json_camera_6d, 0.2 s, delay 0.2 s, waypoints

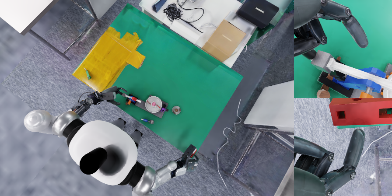R 334 419 1029, 23 -21 95, 89 43 -12, 37, tips 80 128 65, 55 134 144, 33 96 74, 11 104 76, -12 113 68. L -173 -6 958, 79 46 40, -51 86 2, 85, tips 61 -107 113, -1 -167 154, -10 -96 73, -31 -98 75, -50 -97 68. Camera 1117, 1 -13 -99
{"right": {"position": [0.334, 0.419, 1.029], "rotation": [0.384, -0.877, -0.290, 0.894, 0.431, -0.121], "gripper": 0.037, "thumb": [0.080, 0.128, 0.065], "index": [0.055, 0.134, 0.144], "middle": [0.033, 0.096, 0.074], "ring": [0.011, 0.104, 0.076], "little": [-0.012, 0.113, 0.068]}, "left": {"position": [-0.173, -0.006, 0.958], "rotation": [0.336, 0.216, -0.917, -0.508, 0.861, 0.017], "gripper": 0.085, "thumb": [0.061, -0.107, 0.113], "index": [-0.001, -0.167, 0.154], "middle": [-0.010, -0.096, 0.073], "ring": [-0.031, -0.098, 0.075], "little": [-0.050, -0.097, 0.068]}}

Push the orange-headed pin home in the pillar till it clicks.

{"right": {"position": [0.334, 0.419, 1.029], "rotation": [0.378, -0.878, -0.294, 0.897, 0.426, -0.120], "gripper": 0.042, "thumb": [0.079, 0.128, 0.064], "index": [0.055, 0.133, 0.144], "middle": [0.033, 0.096, 0.074], "ring": [0.011, 0.104, 0.076], "little": [-0.012, 0.113, 0.068]}, "left": {"position": [-0.170, -0.003, 0.959], "rotation": [0.342, 0.221, -0.913, -0.509, 0.860, 0.017], "gripper": 0.091, "thumb": [0.061, -0.108, 0.112], "index": [-0.001, -0.166, 0.154], "middle": [-0.010, -0.096, 0.073], "ring": [-0.031, -0.098, 0.075], "little": [-0.050, -0.097, 0.068]}}
